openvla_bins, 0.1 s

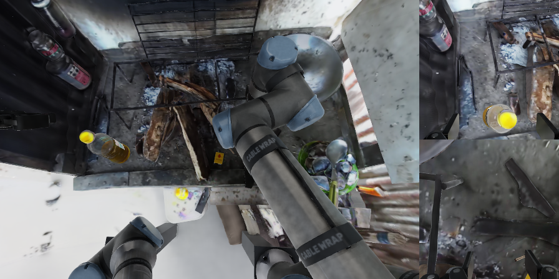R 153 -90 696, 3 30 95, 23 93 -30, 62. L -405 -54 452, 7 -19 98, 99 8 -5, 88. Camera 813, -3 -30 -95

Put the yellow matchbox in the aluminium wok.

114 143 128 129 132 140 180 128 128 128 128 128 128 255
